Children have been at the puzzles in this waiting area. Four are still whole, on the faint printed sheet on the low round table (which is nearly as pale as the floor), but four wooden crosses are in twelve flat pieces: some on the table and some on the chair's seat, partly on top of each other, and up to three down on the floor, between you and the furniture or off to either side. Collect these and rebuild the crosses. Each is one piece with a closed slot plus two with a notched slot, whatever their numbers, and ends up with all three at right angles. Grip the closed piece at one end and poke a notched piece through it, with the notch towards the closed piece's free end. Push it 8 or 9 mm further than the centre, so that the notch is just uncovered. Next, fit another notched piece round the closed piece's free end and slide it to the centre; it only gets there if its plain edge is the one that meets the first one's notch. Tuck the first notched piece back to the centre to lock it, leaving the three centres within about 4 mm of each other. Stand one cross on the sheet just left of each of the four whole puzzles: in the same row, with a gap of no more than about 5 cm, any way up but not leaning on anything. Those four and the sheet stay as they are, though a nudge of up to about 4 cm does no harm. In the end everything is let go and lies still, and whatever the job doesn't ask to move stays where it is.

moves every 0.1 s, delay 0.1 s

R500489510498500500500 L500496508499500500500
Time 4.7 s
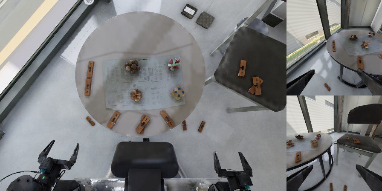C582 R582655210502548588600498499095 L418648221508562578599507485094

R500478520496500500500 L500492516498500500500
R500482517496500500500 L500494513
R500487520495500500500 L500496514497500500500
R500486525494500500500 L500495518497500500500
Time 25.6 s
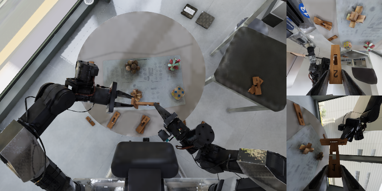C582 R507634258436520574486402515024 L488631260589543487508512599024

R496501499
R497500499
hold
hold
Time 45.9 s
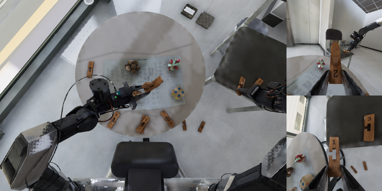C582 R600656274471587540569548446024 L502639273589528536540490409024

R462484496495510514490 L497503498514500506490
R462485496494510514490 L497503498514500506490
R462485496493511514490 L497503498514500506490
R462486496492510514490 L497503499514500506490
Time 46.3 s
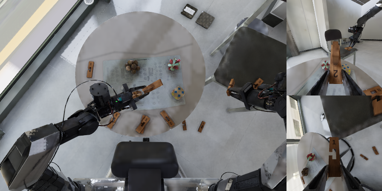C582 R587652273461584538548554430024 L501641273586528541539513409024

R462485495492509514490 L497503499514500506490
R463486495492510513490 L497504498514500506490
R463485496492510513490 L498504498514501506490
R462484495491509513490 L498505498514501506490
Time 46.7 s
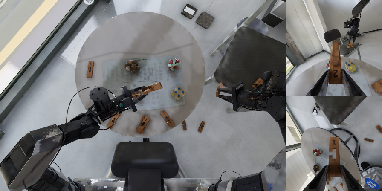C582 R572649271450580533524549416024 L500643273584527547536535414024

R463485496490508512490 L497505499513500506490
R463486496489508512490 L497506498513500506490
R463485496489509512490 L498507498514500506490
R463486495488508512490 L498507498513500506490
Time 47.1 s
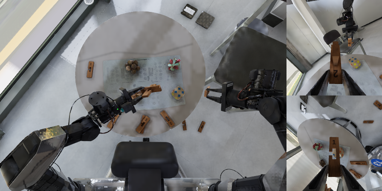C582 R559645270442577528503536407024 L498643273582522552533556424024

R463485495488507512490 L498508498513500507490
R464486496488508511490 L498508498513500507490
R464487495487508511490 L499508498513500506490
R464488495486507511490 L499508498513501506490
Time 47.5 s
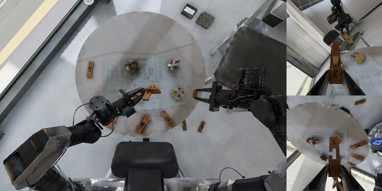C582 R545640268434572522485516402024 L498645273580518557527573438024

R464488497486507510490 L498509498513501507490
R463490497485506509490 L497509499513500507490
R464490497485505509490 L497509499513500506490
R477494498491503506490 L498508499507500504490
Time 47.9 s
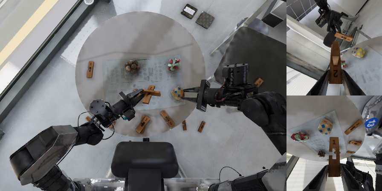C582 R532636268427566515474493404024 L497646272579513559520587454024

R480496499492503505490 L498508499506500504490
R480495499490504505490 L498505500508500504490
R479495499491503505490 L498505500507500503490
R485497500494502503490 L499506499505500502490
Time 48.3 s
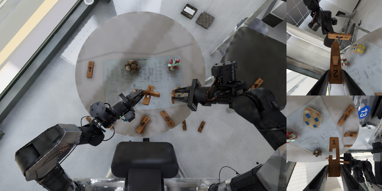C582 R524635268423563511470478407024 L497648272579511561516592463024

R489499501497501502490 L499505500
R490499502 L499504500
R491499502499500501490 L499502500
R491499502
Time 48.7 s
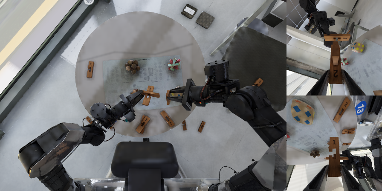C582 R520636268422562509469475408024 L497649272579510561515593465024

R492499502499501501490
R492500501
R493499502499501501490
R496498501
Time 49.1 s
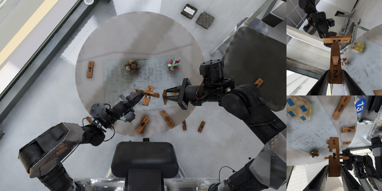C582 R517636268422562508468473409024 L496649272579510561515593465024

R498498501
R500497501
R500497501
R500497500
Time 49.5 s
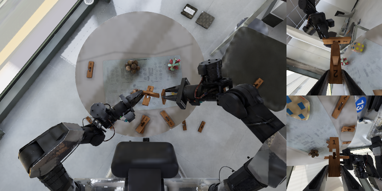C582 R517636269422562508468473409024 L496649272579510561515593465024

R500497500
R501498500
hold
R499499500
R498498500
R496499501
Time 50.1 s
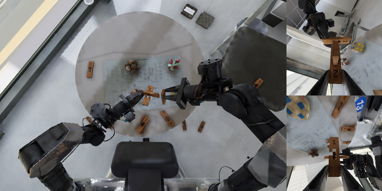C582 R516636269422562508468472409024 L496649272579510561515593465024

R494500502
R495501502
R497502501
R498501501
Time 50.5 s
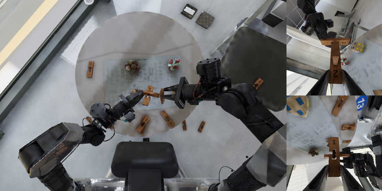C582 R515636269422562509468473409024 L496649272579510561515593465024

hold
hold
R498500500
hold
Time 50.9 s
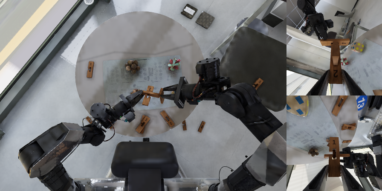C582 R515636269422562509468473409024 L496649272579510561515593465024

hold
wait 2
R499501501
R498501501
R497502501
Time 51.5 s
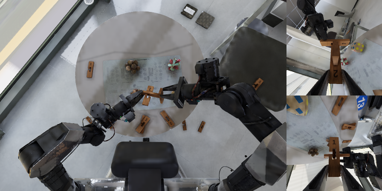C582 R514636270422562509468473409024 L496649272579510561515593465024

R497502500
R498501500
R498500500
R498501501
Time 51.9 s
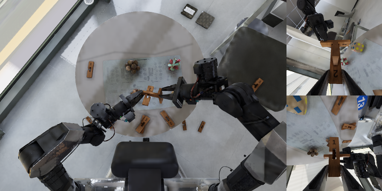C582 R513636269422562509468473409024 L496649272579510561515593465024

hold
hold
R499500500
R498500500
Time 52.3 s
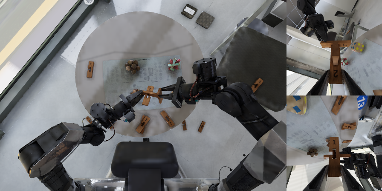C582 R513637270422562508468472409024 L496649272579510561515593465024

R496500501
R497501501
R498501500
hold
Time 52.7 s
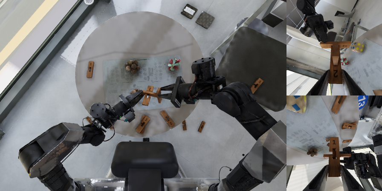C582 R512637270422562509468473409024 L496649272579510561515593466024

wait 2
R497501500
R494502501500499501490
R494502501
R494502501
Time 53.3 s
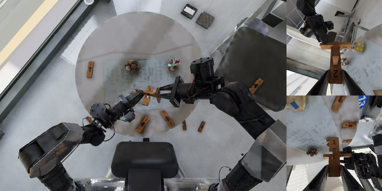C582 R511637270422562508469473409024 L496649272579510561515593465024

R493501501
R494501501
R494501501500498501490
R494502502
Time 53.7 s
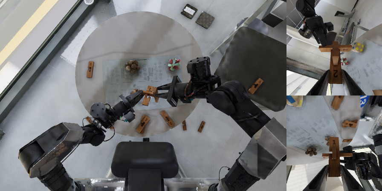C582 R509638271421561508469472409024 L496649272579510561515593465024

R494502502
R494502501
R493502501500499501490
R494501501
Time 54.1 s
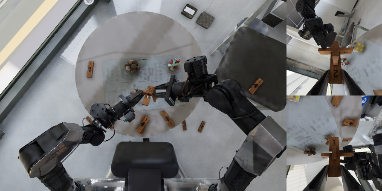C582 R506638272421561507471472408024 L496649272579510561515593466024

R496502501
R497501501
R496501501
R496501501
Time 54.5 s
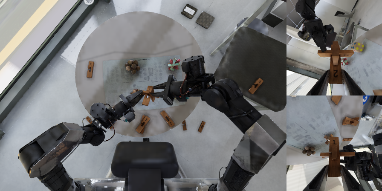C582 R505639272420560507471472408024 L496649272579510561515593465024

R494501501
R493502501
R494502501
R494502501
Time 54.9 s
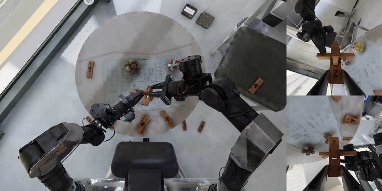C582 R503639272420560507471472408024 L496649272579510561515593466024

R493502501
R493502501
R496501500
hold
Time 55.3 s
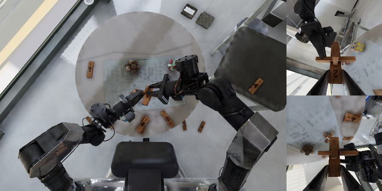C582 R501640273421560507471472408024 L496649272578510561515593466024

hold
hold
R500500499500500500540
R500500499500500500540
R500498498505501499540
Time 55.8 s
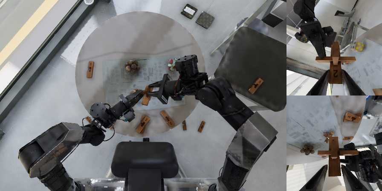C582 R501640273420560507471472408050 L496649272578510561515593466024

R500497497510502497540
R499494493512501497529
R499490493513501498516
R500491493512501497500
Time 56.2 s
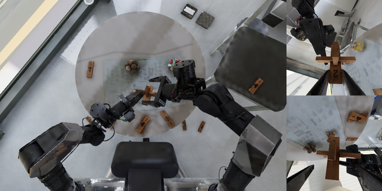C582 R499640272424562518468487406093 L496649272578510561515593466024

R500492492512501497500
R501499493508501499500
R503506493
R504512495
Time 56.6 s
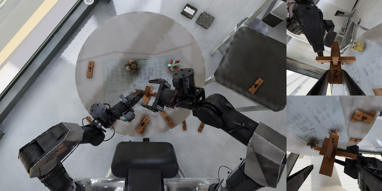C582 R499640269425562525467497406093 L496649272578510561515593466024

R504513496
R504509498
R505504503
R505501507
